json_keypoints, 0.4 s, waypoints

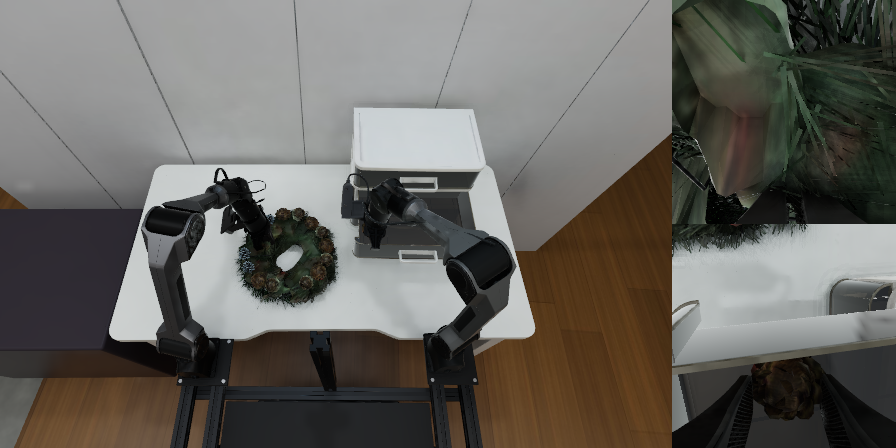R 301 -139 162, 18 5 -98, 98 -9 18, 36. L 318 152 51, -22 -33 -92, 96 10 -27, 1. Camera -184 -22 1040, 49 -2 -87, -2 -100 1
{"right": {"points": [278.7, -144.0, 279.6, 273.1, -135.9, 156.7, 328.3, -141.2, 166.8]}, "left": {"points": [344.7, 192.4, 160.5, 328.2, 153.4, 47.7, 307.8, 151.4, 53.4]}}

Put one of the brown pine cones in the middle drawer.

{"right": {"points": [280.8, -145.8, 273.8, 271.4, -137.4, 149.7, 337.5, -144.0, 162.8]}, "left": {"points": [336.9, 198.4, 137.0, 314.3, 164.8, 23.4, 292.7, 162.7, 30.7]}}
